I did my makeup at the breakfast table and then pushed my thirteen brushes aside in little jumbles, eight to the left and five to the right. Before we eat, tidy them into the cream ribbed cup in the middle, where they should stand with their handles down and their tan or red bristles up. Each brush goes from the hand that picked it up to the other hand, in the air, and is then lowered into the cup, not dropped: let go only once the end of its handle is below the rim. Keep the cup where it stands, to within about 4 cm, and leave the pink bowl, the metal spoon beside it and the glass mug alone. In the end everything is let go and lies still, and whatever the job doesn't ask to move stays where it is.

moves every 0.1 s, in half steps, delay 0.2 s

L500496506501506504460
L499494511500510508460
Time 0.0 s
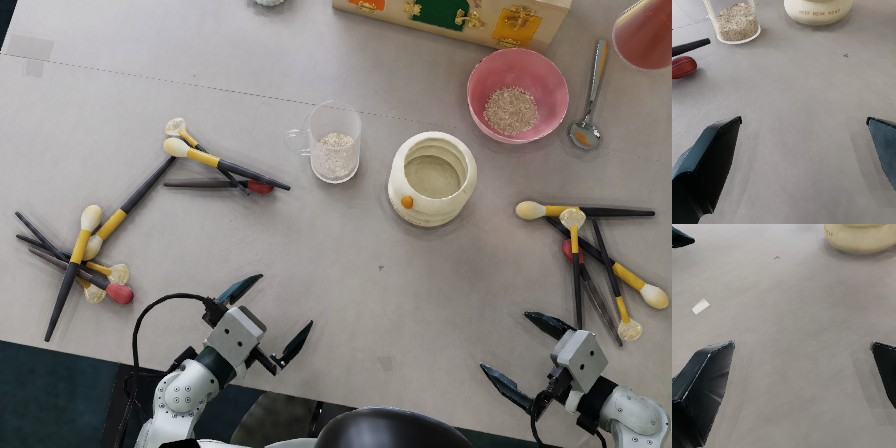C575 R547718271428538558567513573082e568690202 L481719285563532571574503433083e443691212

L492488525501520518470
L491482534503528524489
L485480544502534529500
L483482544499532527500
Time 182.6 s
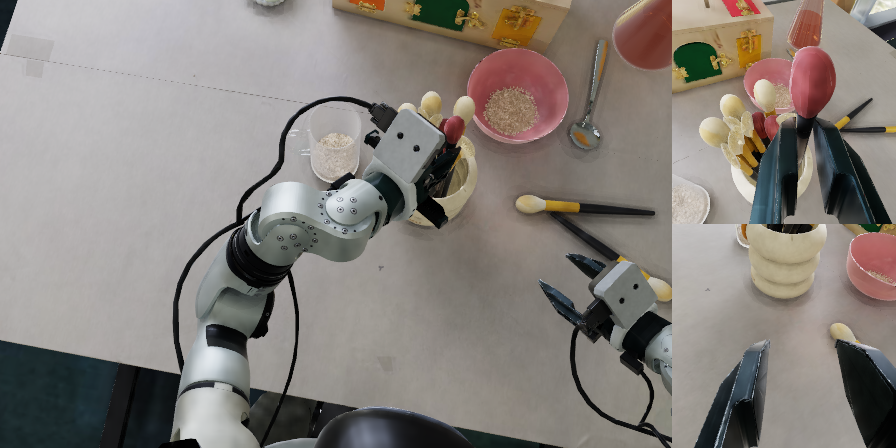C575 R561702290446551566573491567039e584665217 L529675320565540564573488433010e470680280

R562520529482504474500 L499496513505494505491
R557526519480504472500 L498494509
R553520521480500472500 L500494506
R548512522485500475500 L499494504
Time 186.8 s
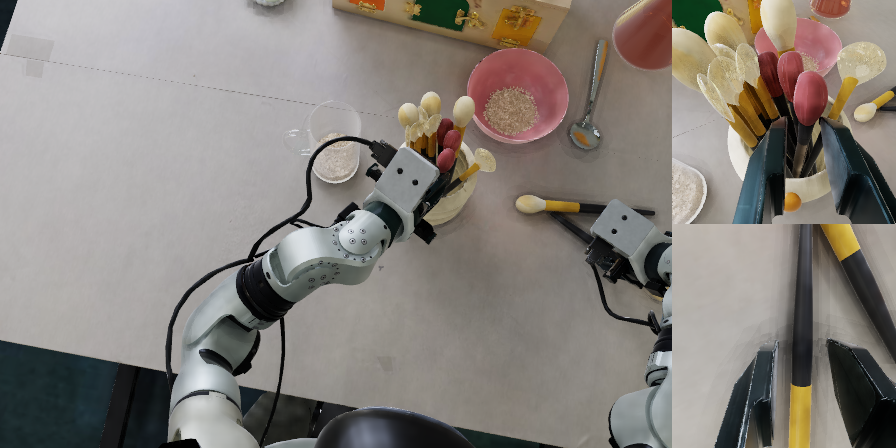C575 R584727300474589537560485578014e573671247 L528697320560541569577493437021e465690272

R498514494496500499489 L499508496
R498510492495500497489 L499506496
R499508490495498497489
R495492491
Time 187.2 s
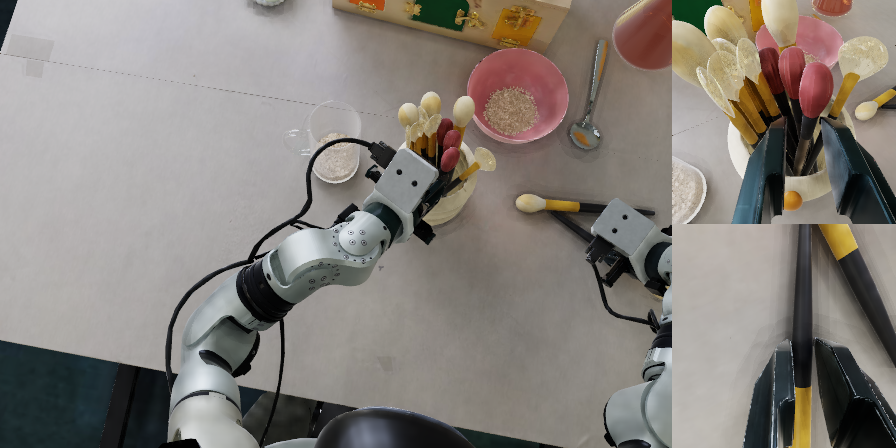C575 R584727301475589538561484577012e573671248 L528698320560541569577493437021e465691272

R500474492
R496480493
R489482497
R493482496
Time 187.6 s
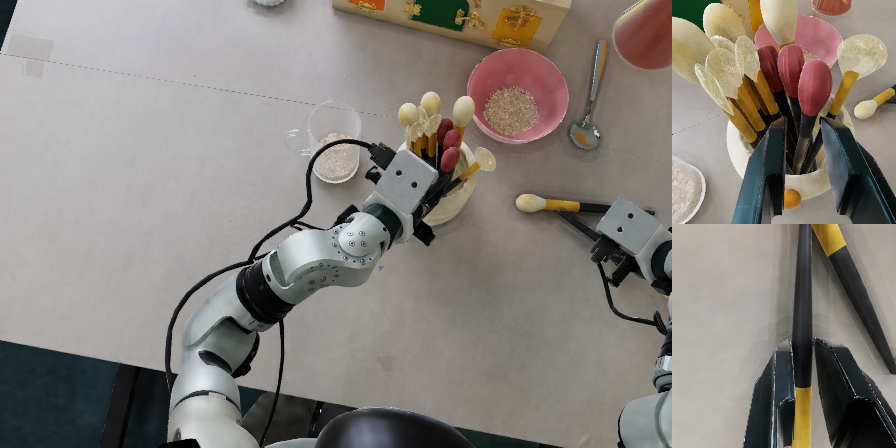C575 R585723300477590538560483578012e575670245 L528698319560541569577493437021e465691272

R497476497
R496478499
R494482500
R496486499
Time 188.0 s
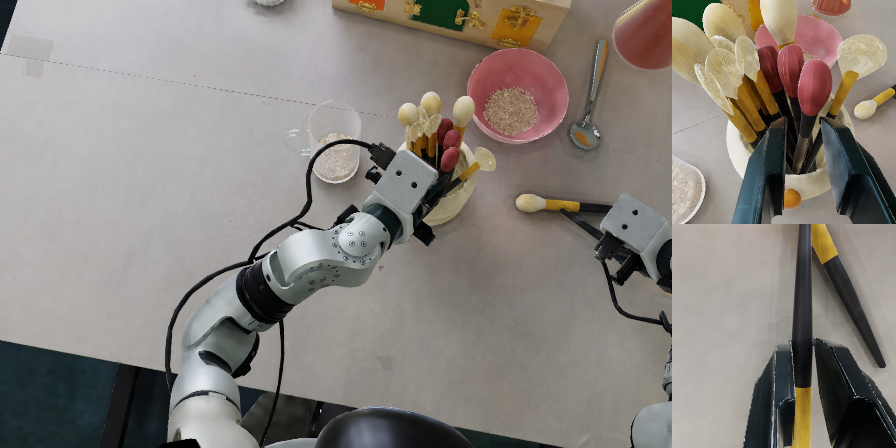C575 R585719300477590537560483578012e577668244 L528698319560541569577493437021e465691272

R496488499
R498488499
R498486499
R498490499
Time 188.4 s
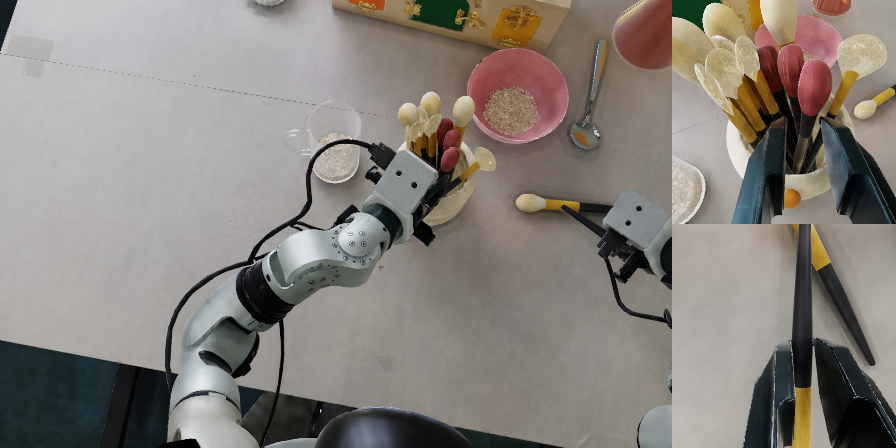C575 R585717300477590537560484578012e578666243 L528698319560541569577493437021e465691272

R496496499
hold
hold
hold
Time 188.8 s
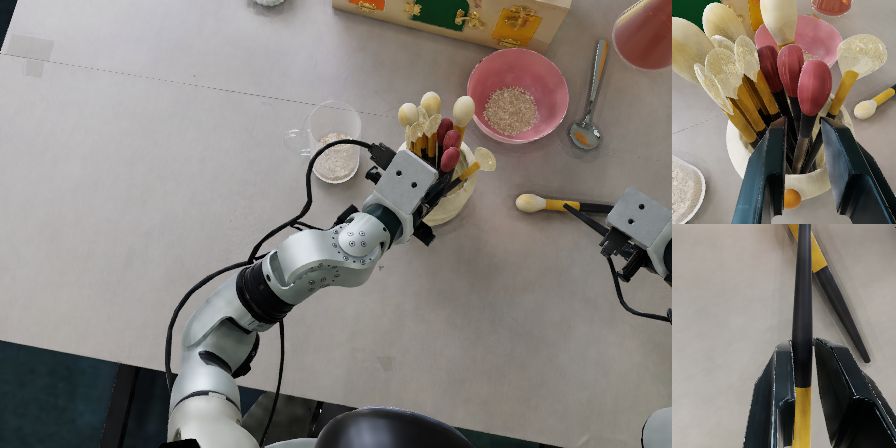C575 R584715300477590537560484579012e578666243 L528698319560541569577493437021e465691272

hold
R491500498496502507490 L494494493
R482498497493504512490 L488488487
R465492493489508526490 L473474470
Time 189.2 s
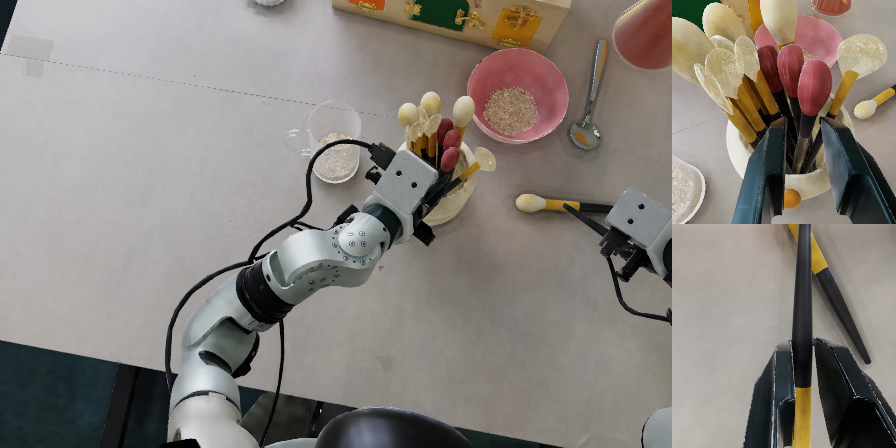C575 R584715300475590536560485579012e578666243 L527698319560541569577493437021e464691271

R448488492485510535490 L462462461501502502500
R438482492484512540490 L467468457512506505500
R438478492483512542490 L478480458523510508500
R437478490481512543490 L484494465534512511513
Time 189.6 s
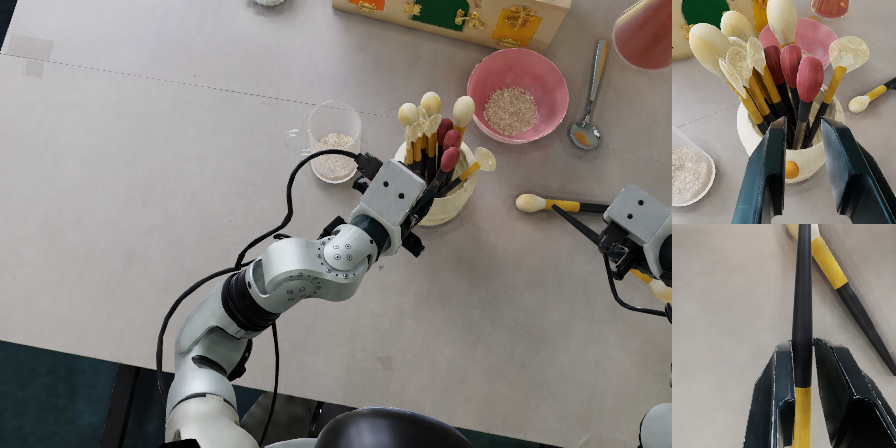C575 R577713298462587531566502575012e577665244 L523693313560540569577494436021e461692270

R442476491481512543490 L491498469541514514513
R443476491481514543490 L496498470545514512508
R443474491481514543490 L496496470545514512500
R443472491481512543490 L496496470545514514500
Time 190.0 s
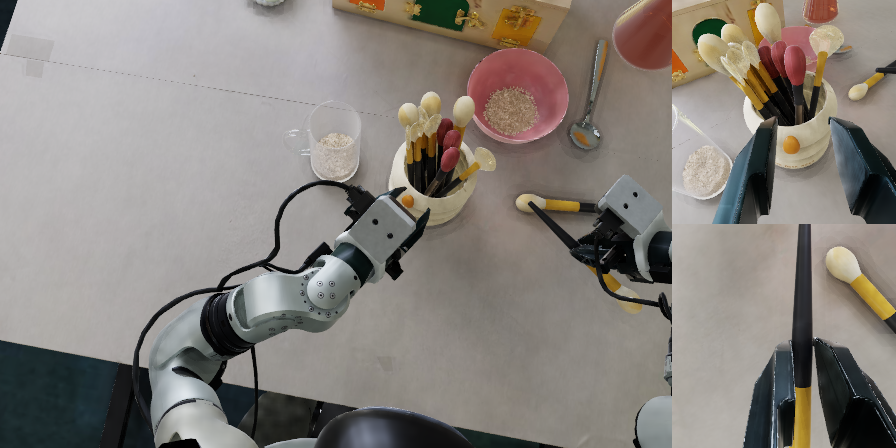C575 R566708297441577524568530567012e576665246 L520693307564528572570517431034e453692266

R442470491481510543490 L496494470545516514500
R443470491479512543490 L495494468545516512500
R443468491479512543490 L493494469545516512500
R443468491479510545490 L495492468545516512500
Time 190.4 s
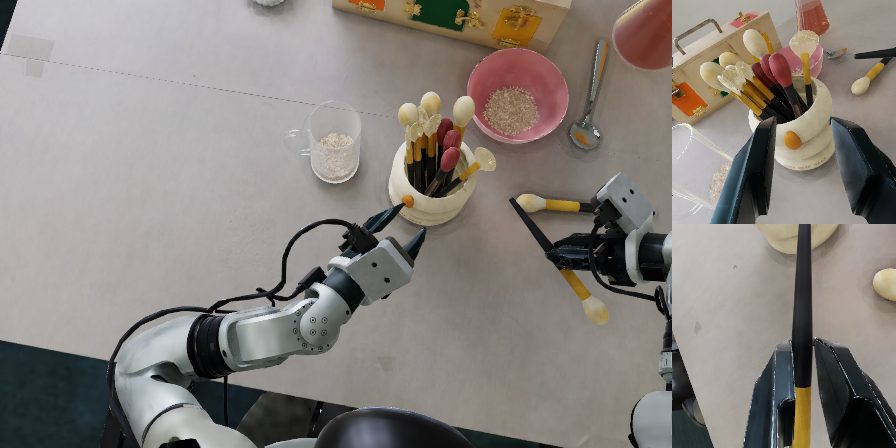C575 R558704295427566521563551558012e576666246 L518693302568516572563538432034e447690263

R443470491479510545490 L497492468544516515500
R445472490477510544490 L497492468544518515500
R443472491477510544490e501504498 L497494468544518515500
R444472493479510543490e501506498 L500494469543518513500
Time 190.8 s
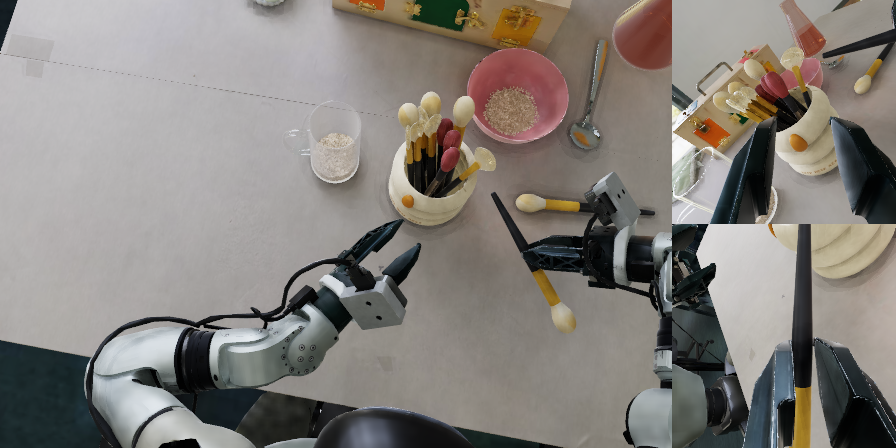C575 R549697294414548520551573546012e575667247 L518692297574504567552560439034e441687262

R443472491477510544490 L500498469541518514500
R444470493477508544490 L500498471544518515500
R443470495477508544490 L503496472545518514500
R442468499476506542490 L505496472545518512500
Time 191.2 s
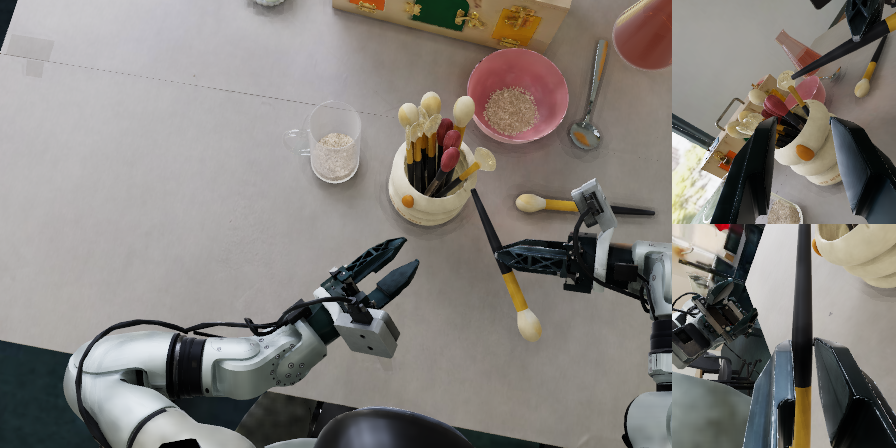C575 R540692293406528521533588533012e575669246 L517691292581494558540577451034e438683262

R442468499476506542490 L505500474545516512500
R461476500483504530490 L503502482529510508500
R469480500486502525490 L505502482531510508500
R468482503487502520490 L505502482536512509500
